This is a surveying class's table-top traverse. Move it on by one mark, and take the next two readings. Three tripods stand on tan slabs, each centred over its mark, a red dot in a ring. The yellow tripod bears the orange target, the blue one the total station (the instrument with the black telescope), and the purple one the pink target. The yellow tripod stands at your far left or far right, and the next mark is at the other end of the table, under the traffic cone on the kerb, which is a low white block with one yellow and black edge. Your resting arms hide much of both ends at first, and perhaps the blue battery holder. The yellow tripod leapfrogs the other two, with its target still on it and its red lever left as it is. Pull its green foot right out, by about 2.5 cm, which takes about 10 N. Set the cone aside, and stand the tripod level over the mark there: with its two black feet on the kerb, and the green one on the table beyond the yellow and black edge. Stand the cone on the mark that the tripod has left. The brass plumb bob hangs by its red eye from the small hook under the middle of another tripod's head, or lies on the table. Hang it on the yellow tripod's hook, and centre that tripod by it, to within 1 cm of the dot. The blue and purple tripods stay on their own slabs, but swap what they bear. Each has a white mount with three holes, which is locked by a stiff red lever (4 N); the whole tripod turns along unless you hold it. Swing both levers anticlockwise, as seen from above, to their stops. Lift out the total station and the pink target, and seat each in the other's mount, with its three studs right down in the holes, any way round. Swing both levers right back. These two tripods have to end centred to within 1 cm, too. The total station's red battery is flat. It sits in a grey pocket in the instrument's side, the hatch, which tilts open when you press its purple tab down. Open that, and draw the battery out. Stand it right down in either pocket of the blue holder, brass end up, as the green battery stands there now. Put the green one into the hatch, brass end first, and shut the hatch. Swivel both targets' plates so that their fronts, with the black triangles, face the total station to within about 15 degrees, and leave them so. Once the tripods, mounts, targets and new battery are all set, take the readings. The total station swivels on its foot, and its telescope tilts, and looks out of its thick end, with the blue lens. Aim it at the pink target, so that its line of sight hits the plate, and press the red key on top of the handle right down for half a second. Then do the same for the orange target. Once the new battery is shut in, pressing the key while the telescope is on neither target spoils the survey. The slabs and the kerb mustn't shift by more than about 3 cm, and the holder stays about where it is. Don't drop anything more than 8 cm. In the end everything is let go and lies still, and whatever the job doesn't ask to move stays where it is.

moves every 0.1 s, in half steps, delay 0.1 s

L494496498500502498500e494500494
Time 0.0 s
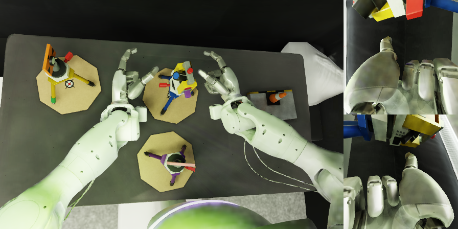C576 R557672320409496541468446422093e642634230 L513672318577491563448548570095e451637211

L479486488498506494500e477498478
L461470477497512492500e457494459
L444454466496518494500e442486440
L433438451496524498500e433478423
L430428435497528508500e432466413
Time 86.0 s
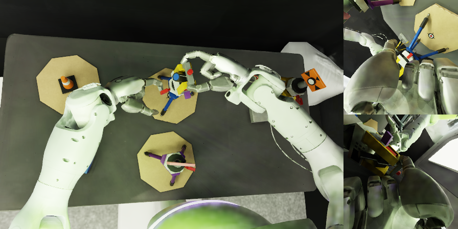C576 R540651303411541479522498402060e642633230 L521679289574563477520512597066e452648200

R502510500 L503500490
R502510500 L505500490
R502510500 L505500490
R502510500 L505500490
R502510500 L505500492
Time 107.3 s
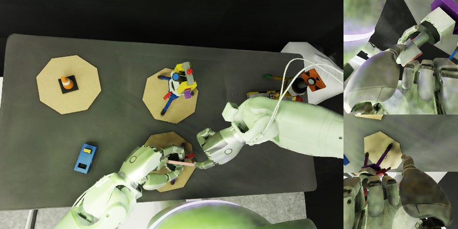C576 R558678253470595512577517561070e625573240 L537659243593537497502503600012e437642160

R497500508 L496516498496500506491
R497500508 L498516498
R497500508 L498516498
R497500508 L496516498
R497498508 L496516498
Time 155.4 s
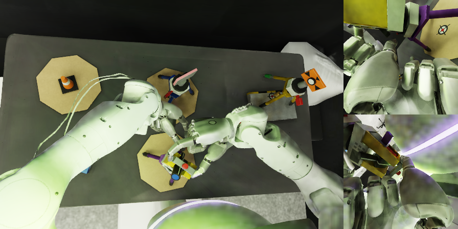C576 R536651241445535424581503442060e644647216 L541678258539540417534577553066e458610228

R502518500500502494490 L491496507500498500500e502480502
R502518500500502494490 L494496506e502478504
R502518500501502492490 L493494508
R502518500503500492490 L494496506500498500500
R502520500502500494490 L496498504
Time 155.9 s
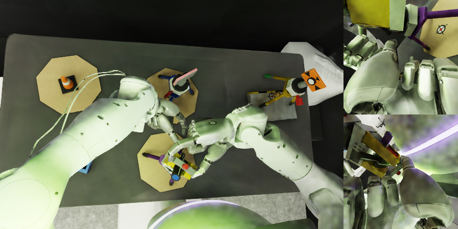C576 R536651241444535425581503442060e644648216 L539677260540540417534577554066e459608228

R502520500500500494490 L496498504
R500518500501502492490 L496498504
R500518500503502492490 L494498504502498500500e502482502
R502518500501500492490 L494498504e504480502
R502518500500500494490 L496496506
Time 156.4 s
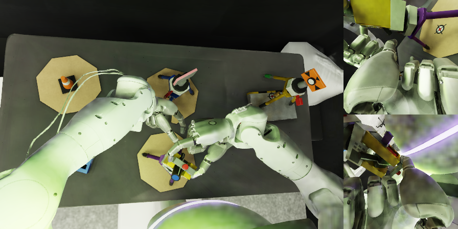C576 R536651241444535425581503442060e644648216 L538676261541540418533577555066e458606228

R502518500500500494490 L496498504
R502518500503502492490 L496498504
R502518500503502492490 L496498504
R502520502500500494490 L494498504500498500500
R502520502500500494490 L494498504
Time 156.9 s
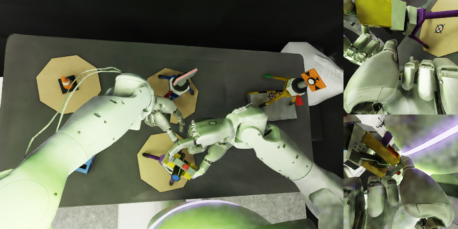C576 R536651241444535424581503442060e644648216 L537675262541541418533577555066e459604228

R502518500503502492490 L496498502e506484504
R502518500503502492490 Le508484505
R502520502503500492490
R502520502501500492490
R500518500501502492490
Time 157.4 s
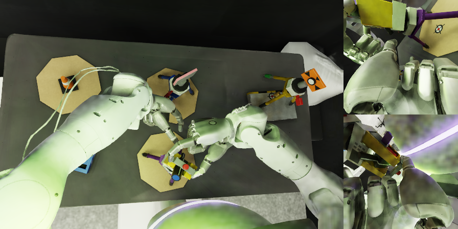C576 R536651241445535424581503442060e644648216 L536675262542540419532577555066e459602228

R500518500503502492490
R502520500503502492490
R502520500500500494490
R502518502500500494490
R502518500503502492490
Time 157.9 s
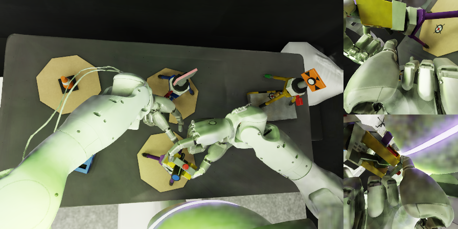C576 R536651241444534424581503442060e644648216 L536675262542541419532577555066e459602228

R502520500503502492490
R502520502501500492490
R502518502501500492490
R502518500503502492490
R502520500503502492490
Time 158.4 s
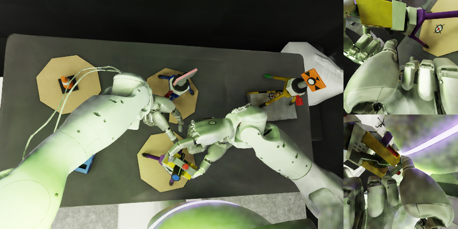C576 R536651241445535424581503442060e644648216 L536675262542541419532577555066e459603228

R502520502501500492490 L508506495
R502518502501500492490 L517512487498498498500
R502518500503502492490 L513510489
R502520500503502492490 L513508491
R502520502500502494490 L517510487
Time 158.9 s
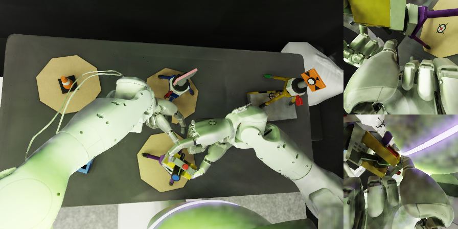C576 R536651241445535425581503442060e644648216 L539676260543540419533577555066e459603229

R502518502500500494490 L513510489
R502518500501500492490 L513510489498498500500
R502520500503502492490 L517512485
R502520500503502492490 L511510489e506496504
R502518502501500492490 L511508491500498500500
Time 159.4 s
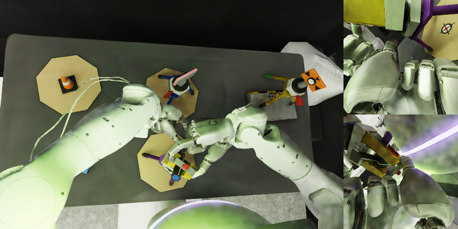C576 R536651241444535425581503442060e644648216 L543679257544539419532577554066e460605229

R502518502501500492490 L517510487
R502520500503502492490 L513510489498498500500
R502520500503502492490 L513510489
R502520502501500492490 L515510487
R502518502501500492490 L513508491
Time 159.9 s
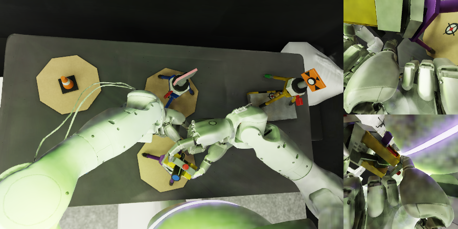C576 R536651241445535424581503442060e644648216 L547682253545538419532578555066e462605230

R502518500503502492490 L511508491498498500500
R502520500503502492490 L513510489
R502520502500502494490 L513510491
R502518502500500494490 L508506495
R502518500503500492490 L505502490500504500500
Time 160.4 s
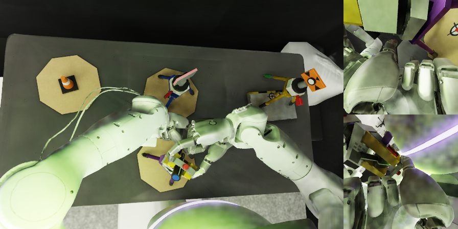C576 R536651241444535424581503442060e644648216 L550684251546537419531578554066e463606230

R502520500503502492490 L503500486500508500500
R502520502501502492490 L501500486500510500500
R500518502501502492490 L501500488500510500500
R500518502501500492490 L500500494500506500500
R502520500503500492490 L500500494500504500500
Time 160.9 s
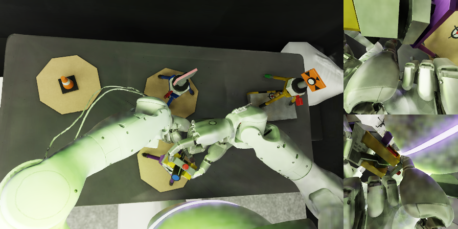C576 R536651241444535424581503442060e644648216 L550684249541537417535578552066e464606231

R502518500503502492490 L501500492500506500500
R502518500503502492490 L501500490
R502520502500502494490 L499502492500504500500
R502520502500500494490 L498502494
R502518500501500492490 L499500492500504502500
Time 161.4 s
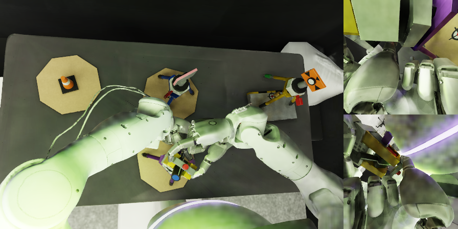C576 R536651241444535424581503442060e644648216 L551683247538537415537578551066e464606231

R502518500503502492490 L499500492500506502500
R502520502503502492490 L499500492
R502520502503502492490 L500502498
R502518502503502492490 L500502504
R502518504501502492490 L500500506
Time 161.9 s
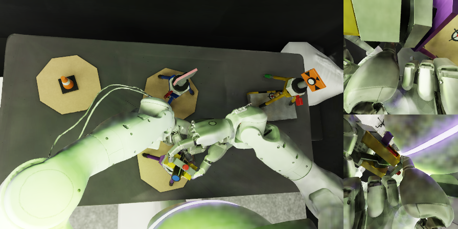C576 R536651241445535424581503442060e644648216 L551684246535538414538578550066e465606232

R502520504501502492490 L502500506
R502520502503502492490 L502500506
R502518502503502492490 L502500504
R502518502503502492490
R502520502501500492490
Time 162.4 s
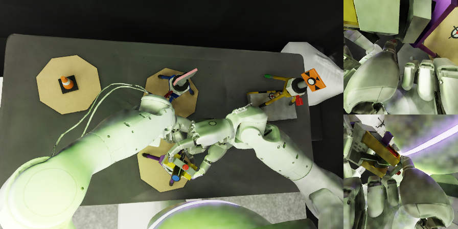C576 R536651241445535424581503442060e644648216 L551684248535538414538578550066e466607232

R502520502500500494490
R502518502502502494490
R502518502503502492490
R500520502503502492490
R500520502503502492490
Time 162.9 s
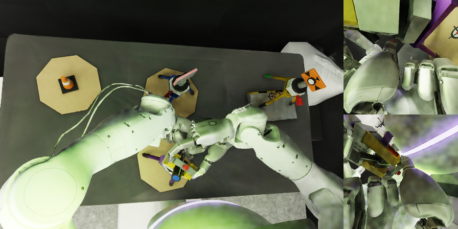C576 R536651241445535424581503442060e644648216 L551684248535538414538578550066e466607232

R502518504503502492490
R502518504501502492490
R502520502501502492490
R502520502503502492490
R502518502503502492490
R502518502503502492490
R502520502501502492490
R502520502500502494490
R500506502502502494490 L502500504502500502500
R500494500503500492490 L503500508504502506500
R502492500500500494490 L503498508504502506500
R502496504 L497494514
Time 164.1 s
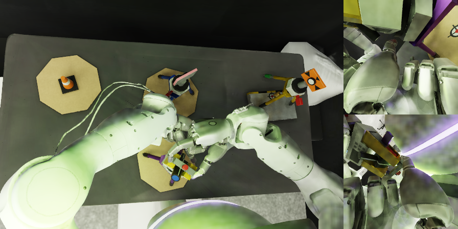C576 R536651241446537425581501441060e644647216 L552684249533540414536578551066e467606233

R501496508 L490490521
R502496506 L493492516
L491494515
L489494519
L491496515
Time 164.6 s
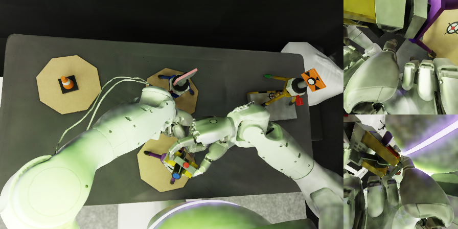C576 R536651242446538425581500441060e644647217 L549682253533540415536578551066e468605233

L487496511
L479494513502498500500
L481494513
L481492511504500500500
L479492511
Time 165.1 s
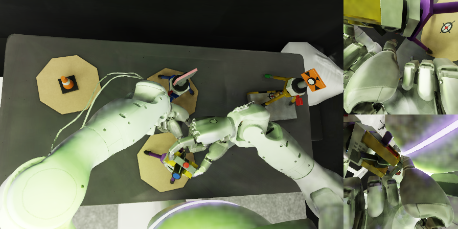C576 R536650242446537425581500441060e644647217 L545680256534541415536578552066e467604232

L481492509502498500500e496482498
L483492507e496480498
L485490509504500500500
L485492507
L487492507
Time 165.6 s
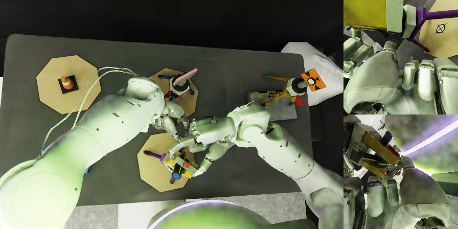C576 R536650242446537425581500441060e644647217 L541678258534543416535576554066e465601231

L490492505
L490494505
L490494505
L492494505e504482500
L494494506502500502500e506480500
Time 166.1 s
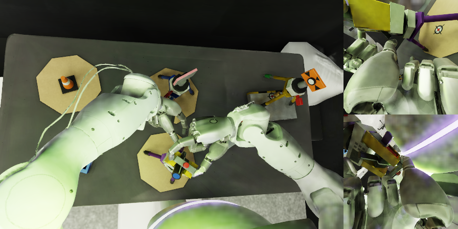C576 R536650242446537425581500441060e644647217 L538676260534543416535576554066e464599231

L496494506
L496496504
L494496504
L494496504
L496496504
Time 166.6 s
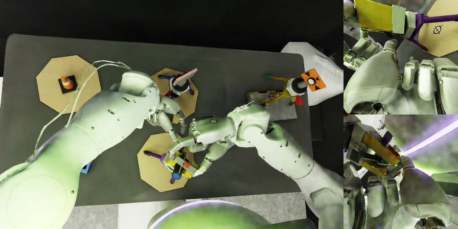C576 R536650242446537425581500441060e644647217 L537674261534544417535576554066e464597231

L496496504e512486503
L496496504498502500500e514484505
L496494504
L496496504
L496496504
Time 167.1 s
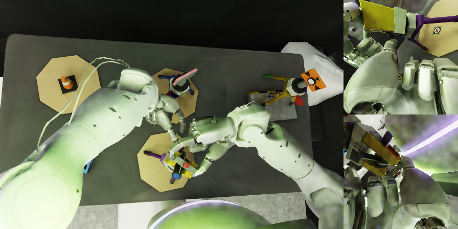C576 R536650242446537425581500441060e644647217 L536673262533543416535577553066e466595232

L496496504500502502500
L496496504
L498498502
Le510488503
Le510488503
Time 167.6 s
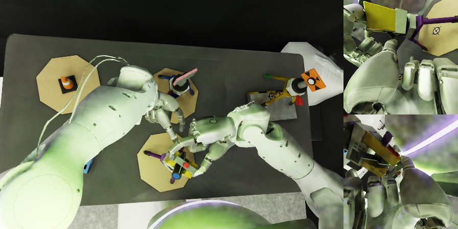C576 R536650242446537425581500441060e644647217 L535672262532543416535577553066e466595232

hold
hold
hold
hold
hold
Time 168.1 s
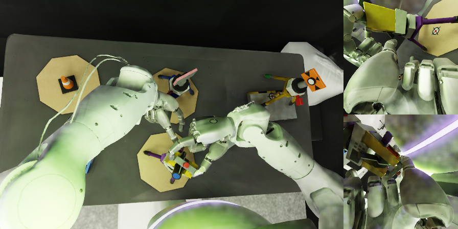C576 R536650242446537425581500441060e644647217 L535672262532543416535577553066e467593232

hold
hold
R500502500496500498490
R498502498492500497490
R498504500
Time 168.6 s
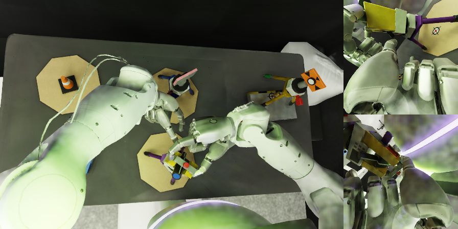C576 R536650242446536424581499441060e644647217 L535672262532543416535577553066e467593232

R500508500
R500508500
R500506500
R500506500
R500504500
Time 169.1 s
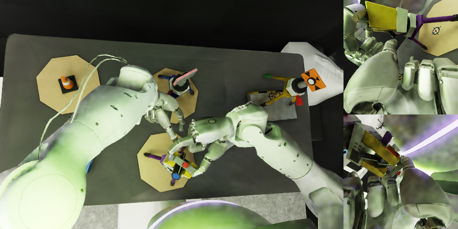C576 R536651242446535424581498442060e644647217 L535672262532543416535577553066e467593232

hold
R500504500
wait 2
R500502500500500500515
R502502500500500500515
R502502500500500500521
R500500502500500500516
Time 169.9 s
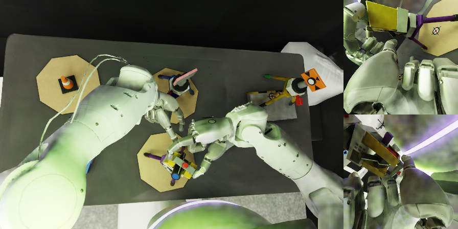C576 R536651242446535424581498442073e644647217 L535672262532543416535577553066e467593232

R500500502500500500507
hold
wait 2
R504490504
R507480511
R507482511
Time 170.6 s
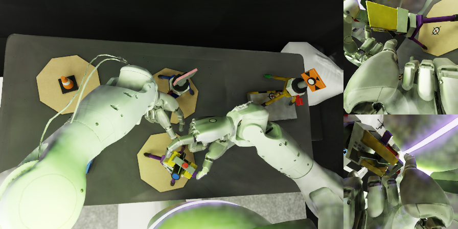C576 R536650243446535423581498442083e644647217 L535672262532543416535577553066e467593232

R507484511
R509480513
R507482511
R504492506
hold
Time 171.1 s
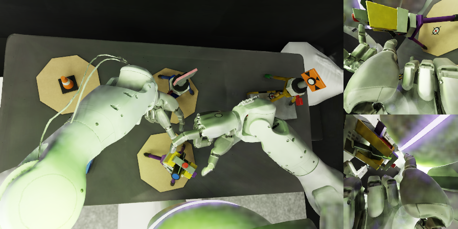C576 R538645245446535424581498442083e644645219 L535672262532543416535577553066e467593232

hold
hold
R501496510502500498500e500494506
R503488536507504488500e498478522
R509474567512510479500e499458540
R518458593516514473500e498440552
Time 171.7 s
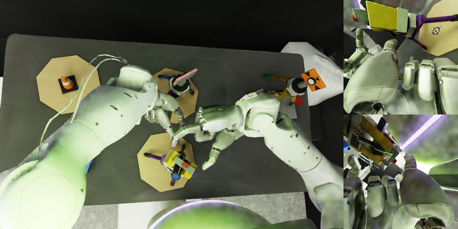C576 R539644251446541426579495440083e644641222 L535672262532543416535577553066e467593232

R525442608520516469500e498424556
R531426606522518469500e499416550
R537414599522522473500e499414540
R538412585520520477500e502420528
R532426562517516481500e499436520
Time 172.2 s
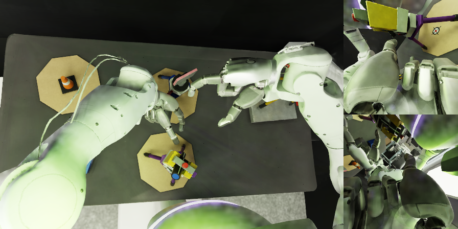C576 R547625278450567445565488425083e644622234 L535672262532543416535577553066e467593232

R520452533511510489500e501462510
R507482511e502486502
hold
hold
hold
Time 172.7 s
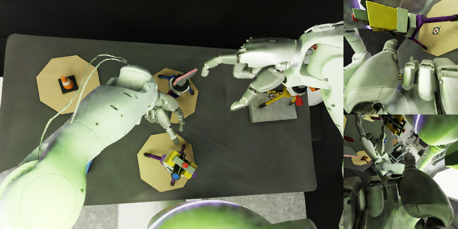C576 R550617285452574453560488421083e643614237 L535672262532543416535577553066e467593232

hold
R494516506502502494500e496500504
R477554518512506477500e481494513
R460596531525508456500e464488526
R455616543538510443500e450482533
R460612551548510437500e441478534
R470592556554508440500e440474532
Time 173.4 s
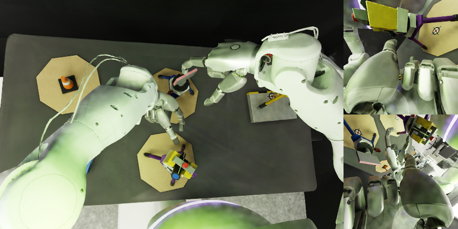C576 R543639294481595476548487413083e636611242 L535672262532543416535577553066e467593232

R476562554556504450500e444474526
R483534545549502461500e455478517
R490512525532500478500e473486510
R495502508511500493500e490494503
hold
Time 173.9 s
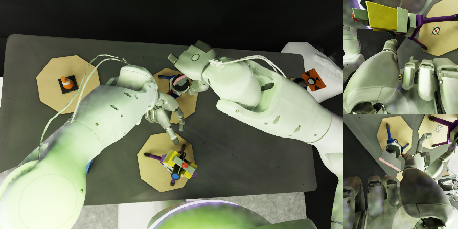C576 R539652305517597515543507410083e624606247 L535672262532543416535577553066e467593232

hold
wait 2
L496502502504500502500e498496498
L482510505513504511500e494486496
L463518511529508520500e489472489
L450518523542512525500e483460483
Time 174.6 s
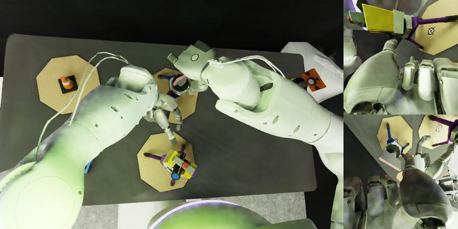C576 R539652305517597515543507410083e624605247 L532674263527552419532574559066e466590231

L439514534554516528500e479452479
L437502542562520528500e478446470
L440486550566522525500e476444466
L452468553569524519500e475444460
L468452550569526515500e475448456
